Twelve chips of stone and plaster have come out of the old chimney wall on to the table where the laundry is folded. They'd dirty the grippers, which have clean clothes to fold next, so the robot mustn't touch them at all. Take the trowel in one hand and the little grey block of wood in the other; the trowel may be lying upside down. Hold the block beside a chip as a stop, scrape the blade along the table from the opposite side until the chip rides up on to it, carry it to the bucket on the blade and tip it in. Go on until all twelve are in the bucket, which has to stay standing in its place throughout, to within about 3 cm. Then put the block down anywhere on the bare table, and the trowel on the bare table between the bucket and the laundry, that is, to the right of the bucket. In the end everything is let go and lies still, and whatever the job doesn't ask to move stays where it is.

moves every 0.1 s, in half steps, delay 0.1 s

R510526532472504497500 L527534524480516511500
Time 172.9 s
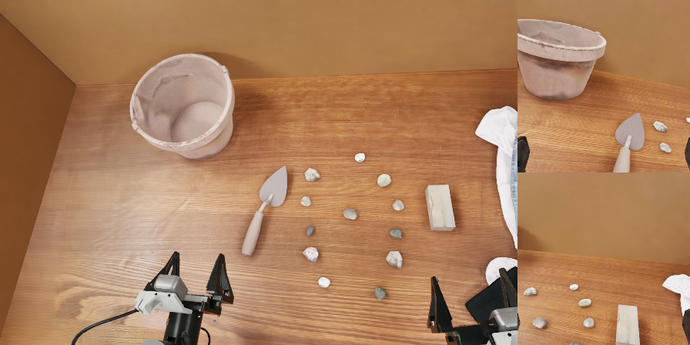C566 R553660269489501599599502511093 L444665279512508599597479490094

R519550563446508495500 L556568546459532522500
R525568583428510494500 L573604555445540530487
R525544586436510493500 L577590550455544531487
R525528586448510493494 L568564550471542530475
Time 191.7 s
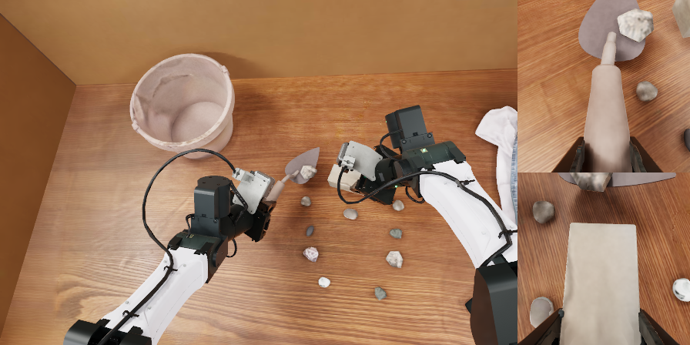C566 R519695319451585520540502591038 L471693310544573552582490444027

R597496576506472500490 L447364465500434503490
R601504588511466500490 L443346478504424504490
R590514580511462500490 L441356489503422503490
R580518576513458501490 L435370495500418503490
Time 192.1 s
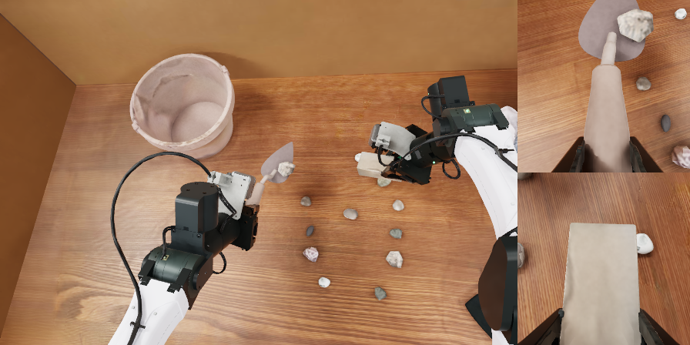C566 R538692330450586511531506595038 L464669302526576560595491471027

R550532560514466503490 L421392515500426503490
R527548546517474503490 L411408533501434501490
R503542520509484503490 L394436556503450500490
R493530510504490501490 L378466573500464500490
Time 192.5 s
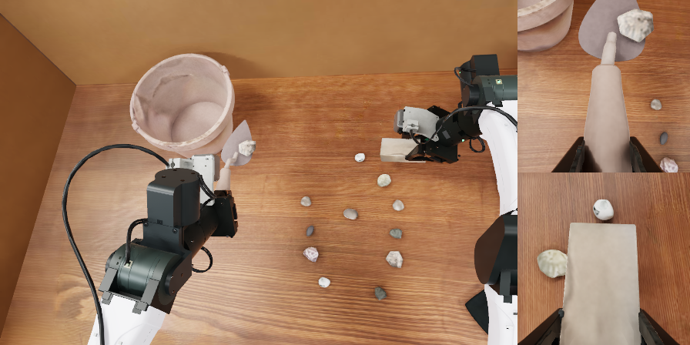C566 R547695337448585510519501598038 L453649306507575566599490501027

R490520507503494503490 L372498582493478499490
R489520506 L381512584491494497490
R490520504 L413512574488504466490
R490522504 L441510560488508438490
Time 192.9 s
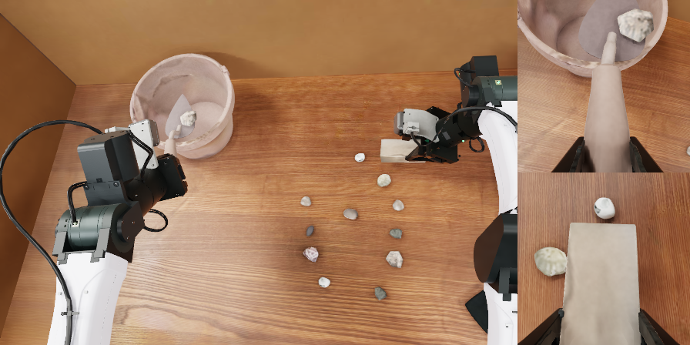C566 R546695337447584510518499598038 L429647320501577564598485516027

R492522503 L472508548488508404490
R493520501 L496508544489508383490
R494516500 L509510540488506367490
R494504503 L514510537487504359490
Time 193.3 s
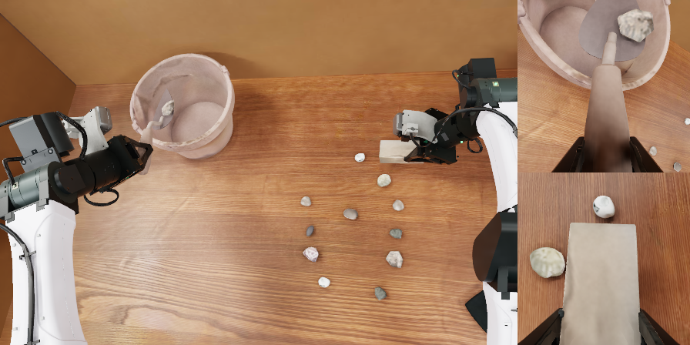C566 R546698337446584508517501598038 L419649327537571559579442520027

R496494504 L521504527491504384490
R499490504 L527494518492504408490
R501494501 L528474500501508470490
R501494501 L523460486510508518490
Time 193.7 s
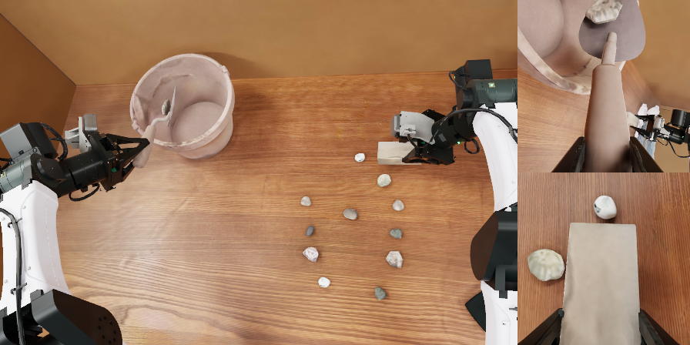C566 R545698337446584509517500599038 L419650330564551557547415524027

R501496501 L522460472518508565490
R501496501 L525456457523510596490
R501496501 L565472440522514595490
L589506433513514583490
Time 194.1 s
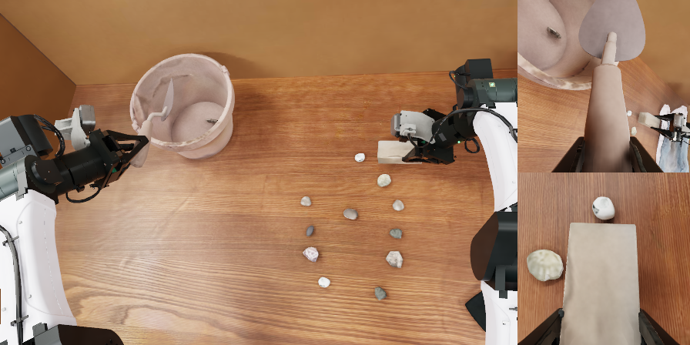C566 R545697338446584509517500599038 L424639325545563564576436510027

L608542427501510571490
L614558427495506562490
L613560434495504559490
L604556443498500557490
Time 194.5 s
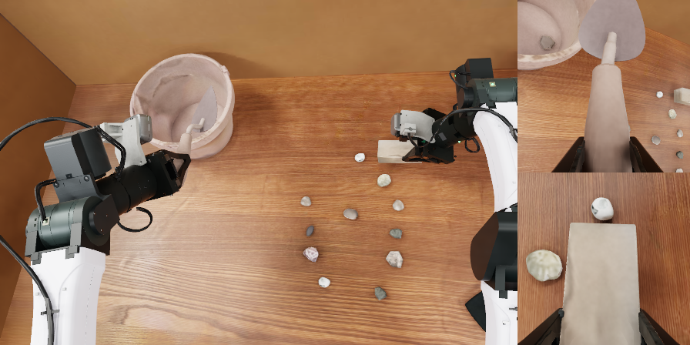C566 R545697338446584509517500599038 L449641312531572562593464495027

L593574477499498550490
L582594505499496544490
L575618532498496540490
L577638547495498537490
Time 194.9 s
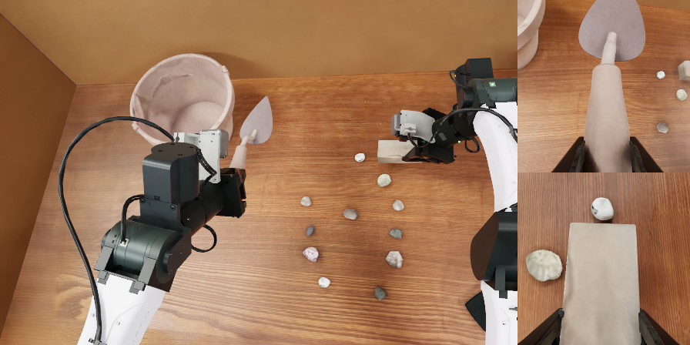C566 R545697338446584509517500599038 L472649313523572565597485483027

L578652546492502537490
L580654539492506537490
L578654521495510537490
L576656505498514540490
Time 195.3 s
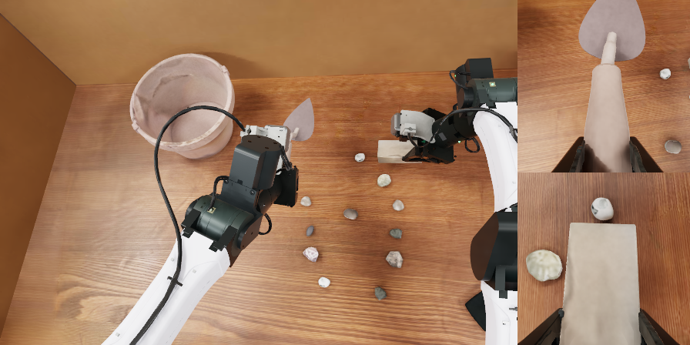C566 R545697338446584509517500599038 L487666320519575564597496476027

L559652488496514538490
L544648478496512538490
L517630474496504530490
L501616473496498524490
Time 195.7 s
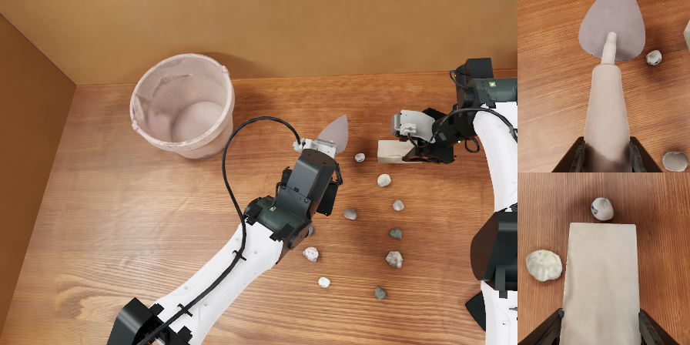C566 R545697338446584509517500599038 L500684320518576563594507466027

L487586476496494518490
L480562480497494517490
L480546483497494514490
L481542485497494514490
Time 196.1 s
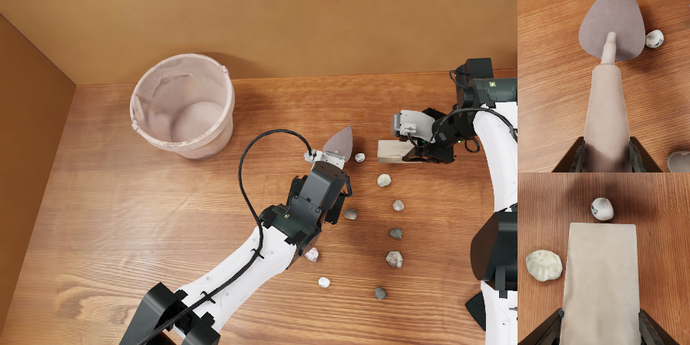C566 R545697338446584509517500599038 L501689319516576563594509466027

L483542483496494513490
L483542483496494513490
L486538486496496510490
L489526492497496509490
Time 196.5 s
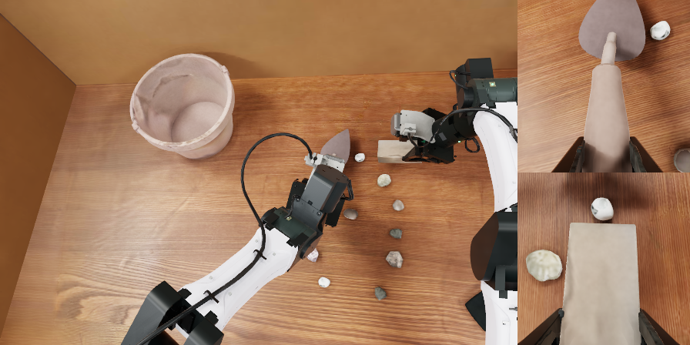C566 R545697338446584509517500599038 L499694317512578562593513466027

L494510497
hold
hold
hold
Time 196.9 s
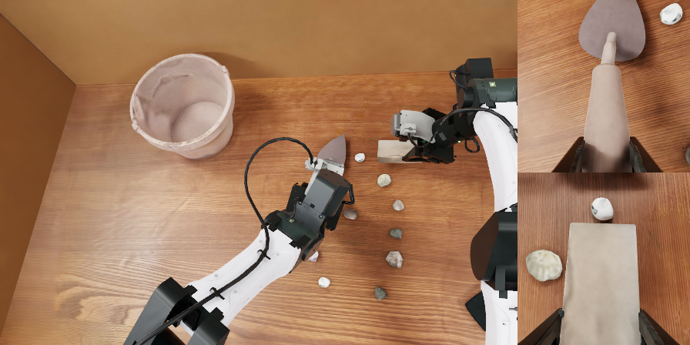C566 R545697338446584509517500599038 L498695317509578562593515467027

hold
hold
R484512502 L510510499
R467526502 L518520496
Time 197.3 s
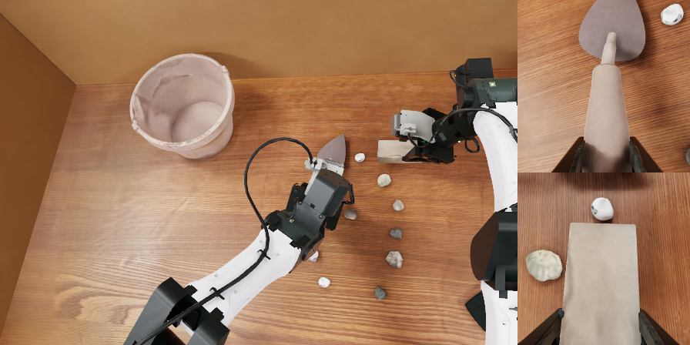C566 R545697338446584510517499599038 L499695317509578562594515468027

R463534497 L521526496
R463534486490500499490 L514526497
R476516490493502499490 L511524500501500499490
R489514494 L511524500
